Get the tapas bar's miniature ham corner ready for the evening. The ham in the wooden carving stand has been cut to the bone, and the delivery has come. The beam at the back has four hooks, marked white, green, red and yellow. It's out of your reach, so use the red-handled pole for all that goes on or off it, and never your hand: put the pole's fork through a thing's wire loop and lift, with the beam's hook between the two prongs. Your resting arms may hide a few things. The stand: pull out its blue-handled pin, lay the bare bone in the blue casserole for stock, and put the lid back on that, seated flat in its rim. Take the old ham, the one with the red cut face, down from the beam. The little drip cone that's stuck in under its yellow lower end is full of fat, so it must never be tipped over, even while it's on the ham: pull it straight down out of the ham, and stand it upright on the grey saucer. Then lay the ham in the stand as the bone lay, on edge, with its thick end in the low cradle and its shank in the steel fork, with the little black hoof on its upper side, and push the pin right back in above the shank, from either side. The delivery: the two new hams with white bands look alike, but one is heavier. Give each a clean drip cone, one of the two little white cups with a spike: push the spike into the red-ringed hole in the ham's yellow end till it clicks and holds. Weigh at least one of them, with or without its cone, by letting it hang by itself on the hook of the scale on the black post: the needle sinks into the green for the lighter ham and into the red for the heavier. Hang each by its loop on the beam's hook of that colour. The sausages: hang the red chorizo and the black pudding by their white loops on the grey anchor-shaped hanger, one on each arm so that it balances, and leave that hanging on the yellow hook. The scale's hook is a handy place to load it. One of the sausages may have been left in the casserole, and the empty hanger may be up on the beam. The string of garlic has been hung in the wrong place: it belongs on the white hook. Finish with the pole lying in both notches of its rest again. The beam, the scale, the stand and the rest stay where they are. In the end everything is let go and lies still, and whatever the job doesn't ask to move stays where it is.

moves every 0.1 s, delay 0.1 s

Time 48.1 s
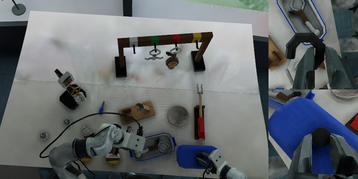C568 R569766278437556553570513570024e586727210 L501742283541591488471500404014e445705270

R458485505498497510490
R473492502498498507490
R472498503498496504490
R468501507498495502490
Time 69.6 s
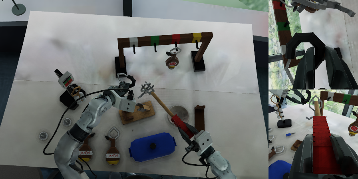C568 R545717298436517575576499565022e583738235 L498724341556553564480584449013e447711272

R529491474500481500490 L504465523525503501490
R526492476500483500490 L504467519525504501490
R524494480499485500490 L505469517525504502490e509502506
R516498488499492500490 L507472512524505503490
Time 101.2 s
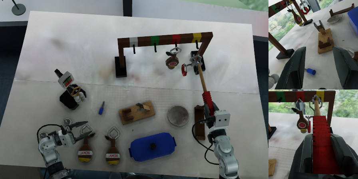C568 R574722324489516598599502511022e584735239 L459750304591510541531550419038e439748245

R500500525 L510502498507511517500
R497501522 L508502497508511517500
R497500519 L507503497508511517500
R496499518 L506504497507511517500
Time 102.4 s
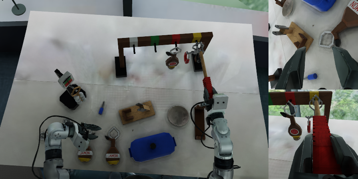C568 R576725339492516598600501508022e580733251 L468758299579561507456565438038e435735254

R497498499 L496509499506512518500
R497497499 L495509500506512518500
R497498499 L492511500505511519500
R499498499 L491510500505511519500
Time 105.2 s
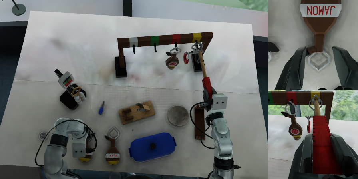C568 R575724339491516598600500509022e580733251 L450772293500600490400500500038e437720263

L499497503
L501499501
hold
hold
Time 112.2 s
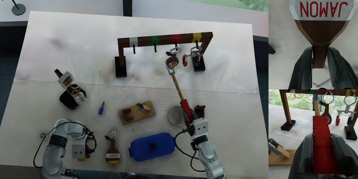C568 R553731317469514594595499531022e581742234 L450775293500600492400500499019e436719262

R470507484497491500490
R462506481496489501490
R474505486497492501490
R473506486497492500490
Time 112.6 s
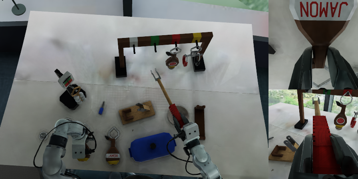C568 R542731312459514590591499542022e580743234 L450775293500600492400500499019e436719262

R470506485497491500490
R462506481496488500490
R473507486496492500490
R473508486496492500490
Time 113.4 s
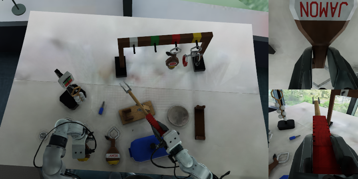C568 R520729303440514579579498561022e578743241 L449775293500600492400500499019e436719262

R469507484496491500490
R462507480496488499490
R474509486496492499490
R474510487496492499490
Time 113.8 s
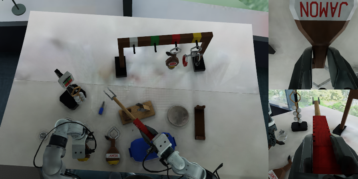C568 R509728298432513572572499569022e575744247 L449775293500600492400500499019e436719262

R473508487496492499490
R470506486497491499490e486500517
R475509494496494498490
R479509501496496498490
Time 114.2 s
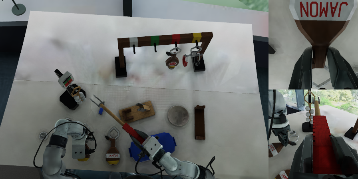C568 R500728294425514565565499576022e570745252 L449775293500600492400500499019e436719262

R483508505496498499490
R489508505497500499490
R492508506
R493507507
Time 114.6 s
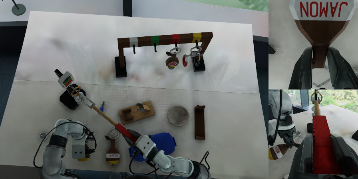C568 R494728294423514562563500578022e566745256 L449775293500600492400500499019e436719262

R493506507
R493506507
R492505506
R493505505
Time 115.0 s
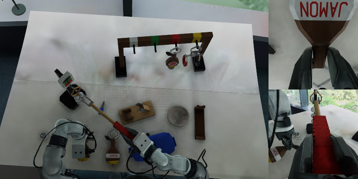C568 R492728296423515562563500578022e564745258 L449775293500600492400500499019e436719262

R496505503
R499506503
R499505502
R499505501
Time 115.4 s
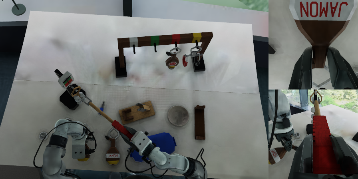C568 R491728297423515562563500578022e563745259 L449775293500600492400500499019e436719262

R499505501
R499504500
R499503500
hold
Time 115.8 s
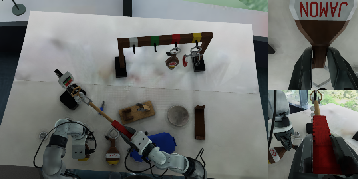C568 R491729297423516562563501578022e563745259 L449775293500600492400500499019e436719262

hold
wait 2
R496500505
R492500509
R490499511
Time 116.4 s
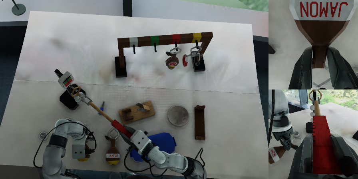C568 R490730299424517563564501577022e562745259 L449775293500600492400500499019e436719262

R490499509500499501490
R490498509
R490497508
R490494508
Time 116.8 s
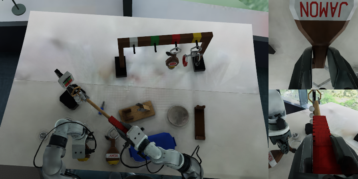C568 R487730302424517563564501577022e559744262 L449775293500600492400500499019e436719262

R490493507
R492492506
R494493505
R497492503
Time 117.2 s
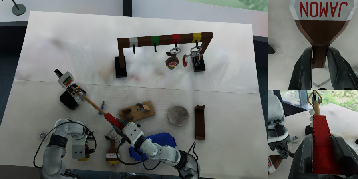C568 R484729305424517562563501577022e556743264 L449775293500600492400500499019e436719262

R498492501
R499491499
R500490499
R500490500
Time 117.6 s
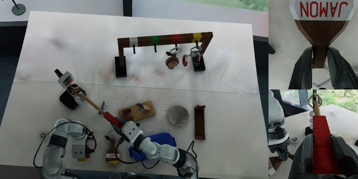C568 R483727305424517562563501577022e555741266 L449775293500600492400500499019e436719262

R500489500
R500487500
R500485500
R500488500
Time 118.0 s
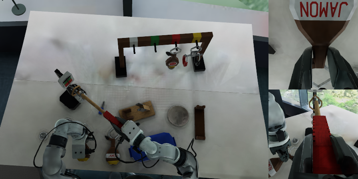C568 R483725305424517562563500578022e555740267 L449775293500600492400500499019e436719262

R500492499
R500494499
R500494500
R500494499
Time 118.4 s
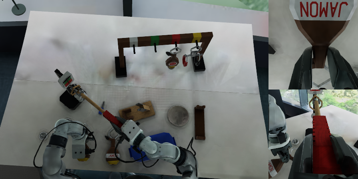C568 R483723305424517562563501578022e554739268 L449775293500600492400500499019e436719262

R500494499
R500496499
R500497500
R500498500
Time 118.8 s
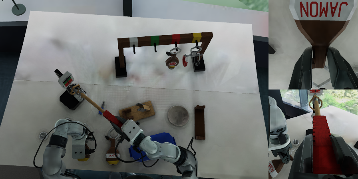C568 R483723305423517562563501578022e554739268 L449775293500600492400500499019e436719262

hold
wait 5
R503496497
R505493494499499500490
R509494490
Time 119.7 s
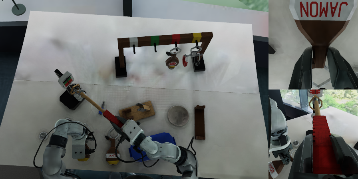C568 R483721305423516562563501578022e554739268 L449775293500600492400500499019e436719262

R513498489
R519501485
R524503482
R523505492500508500490 L500493509502499500490
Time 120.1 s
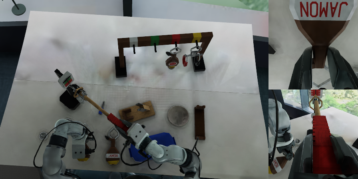C568 R489719300423516562563502578022e558738267 L449775293500600492400500499019e436719262

R520506504500515501490 L500485519505499501490
R516507513500518501490 L502479526507498502490
R513509515500518501490 L504478527508497503490
R510509513500515500490 L504481525508496503490
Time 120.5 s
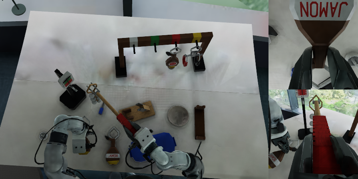C568 R495720301433514573574502567022e560741264 L450768301499600500400499497019e438716264

R512510515501518500490 L508481525512495504490
R514510517501520500490 L512480526515495505490
R510509512500514499490 L511485519512497504490
R511509513501515499490 L512485518513496504490e499491498
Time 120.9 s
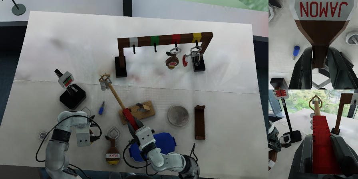C568 R500722306450512586586503550022e556744263 L453761309494599514400495492019e439713266

R512511516500518499490 L512483519516495505490e498491496
R515512520501522500490 L514483519519495507490
R516512520501523499490 L515486518519495507490
R515511521501522498490 L513485517521494507490
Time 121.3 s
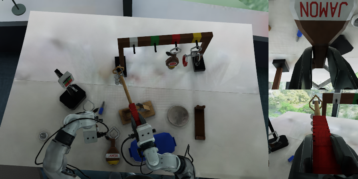C568 R504724312470510595595504530022e552747262 L458756315488594533401492485019e439711265

R512509522501520498490 L511484517522494506490
R506506525501512498490 L509485515522494506490
R500502527501505498490 L507484515522494506490
R497501524e494495505 L504485513522494507490
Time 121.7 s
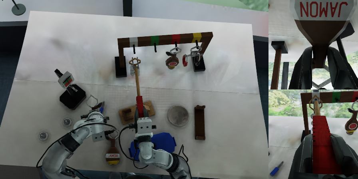C568 R508726320490510599599503510022e548747262 L461751320478582553403490476019e438712264

R497501521e494496505 L504485513522494506490
R499500520 L501486512523495506490e501503501
R497499519 L499486511523495506490e501503501
R498500516 L495488509522495507490
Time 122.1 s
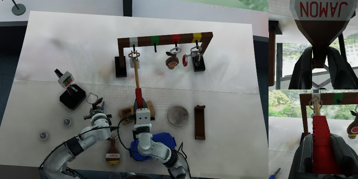C568 R508726328490510599599503510022e547745265 L462747324469565570406491467019e438715264

R498501514 L493487510522494507490
R499504508 L492487509522495507490
R499506504 L490487509523495507490
R499504500 L490487508521496506490
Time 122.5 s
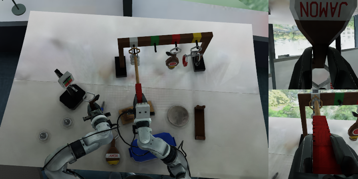C568 R508727332490510599600503509022e547744266 L458744327459543580410493458019e438717264

R498504499 L492488507518497505490
R498502499 L492489506515497504490
R498502499 L495492504511499503490
R498502499 L496493504510499503490
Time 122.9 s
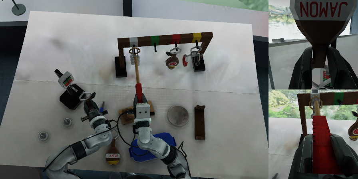C568 R508727332491510599600504509022e547744266 L455741329454526585412497453019e438721264

R498502499 L496494503510499503490
R499502499 L494494503510498503490
L495494503510499503490
L498495503507500502490
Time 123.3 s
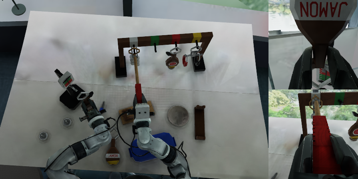C568 R507728332490510599600502509022e547744265 L453740330451516586413499450019e438722264

L501497502504500501490
L503498501
L503498500
L502498500
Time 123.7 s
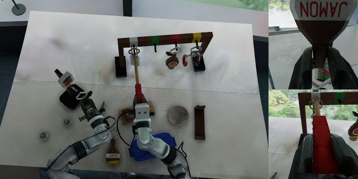C568 R507728332490510599600502509022e547744265 L452739331450513586414500449019e438723264

L503498501
L502498500
hold
hold
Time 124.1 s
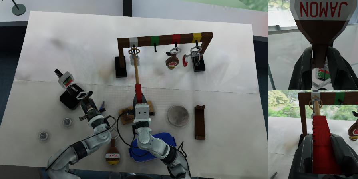C568 R507728332490510599600502510022e547744265 L452739331450511586414500450019e438723264

hold
hold
L494500504
R500501500 L488501509499500499490
R500503500 L483501512
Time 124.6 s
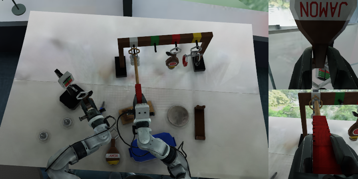C568 R507728332490510599600502510022e547744265 L452739332451511586413500450019e438723264

R500503500500501499490 L481500511
R500503500 L483500510
R500504500 L485501509
R499507501 L487504507
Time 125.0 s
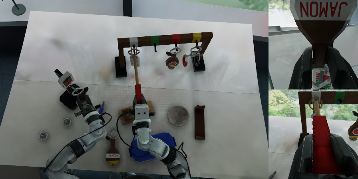C568 R507729332490510599600500510022e547745265 L447739336451512586413500451019e438723263

R500508501 L488506506
R500505501 L492510504
R499502500 L497513502
L499514501
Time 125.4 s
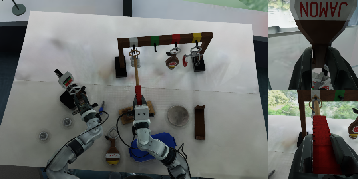C568 R507731332491510599600500509022e547745264 L444742337450513586414501450019e438724263

L500516501
L500516501
L500516500
L500510500
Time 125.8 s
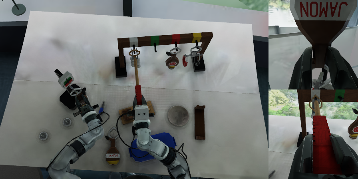C568 R507731332491510599600500509022e547746264 L444747337450512586414501449019e439727264

L500505500
L500503500499500500540
L500503500499500500540
L499503500499500500532
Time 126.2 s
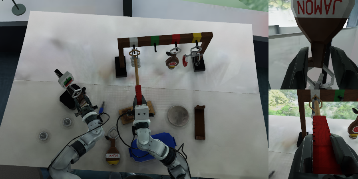C568 R508731332491510599600500509022e547746264 L444749337450512586414502449040e439728264

L499502500499500500512
L500502500
hold
hold
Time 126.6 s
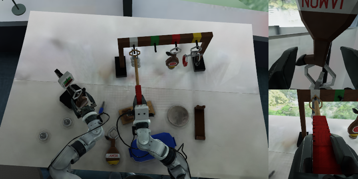C568 R507731332491510599600500509022e547746264 L444749338450512586414501450061e439728264

hold
L505500492496500498500
L510499485492500496500
L514498481490501494500e493483496
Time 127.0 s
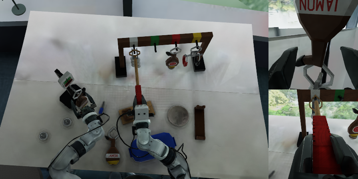C568 R507731332491510599600501509022e547746264 L444750336450516585414500449061e439727263

L514496484492501494500
L511499485492501495500
L509502487493501496500
L506499491496500497500
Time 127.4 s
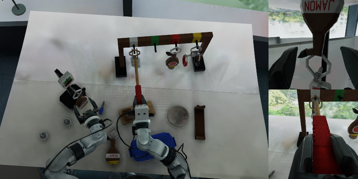C568 R507731332491510599600501509022e547746264 L448749330451527583414500449061e437723262

L506497494497500497500
L505496494498500497500
L505495494498500497500
L506495494498501497500
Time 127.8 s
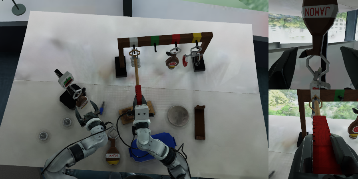C568 R507731332491510599600501509022e547746264 L450750327452533581414499449061e436722262

L505495495498501498500
L503496497
L502496499
L501496500
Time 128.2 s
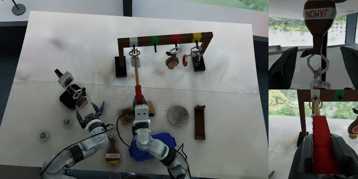C568 R507731332491510599600501509022e547746264 L451750325453537580413499450061e436721261

L500496500
L500495501
L500495501
L501497501
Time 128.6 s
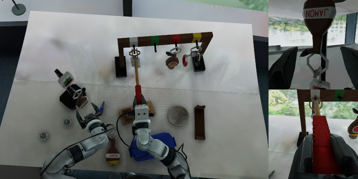C568 R507731332491510599600501509022e547746264 L451749325453537580413499450061e436720261

hold
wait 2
R500504500
R500508499
R499511498500499500490
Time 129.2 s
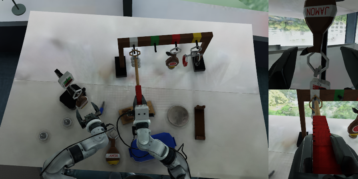C568 R508732332492510599600501508022e547746264 L451749326453536581413500450061e436720261

R499510498
R498506499
R500503500
R500502498
